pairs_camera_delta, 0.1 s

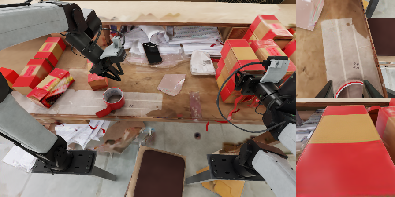R 367 -94 513, 1 -68 73, 100 1 0, 78. L -109 -88 522, 61 55 57, -20 81 -56, 30. Camera 553, -1 -56 -83

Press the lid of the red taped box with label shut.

R: position x=+0 y=+3 z=+2 rotation rx=+0.3 ry=+0.0 rz=-0.5 grip=-41 | L: position x=+0 y=+0 z=+0 grip=+1
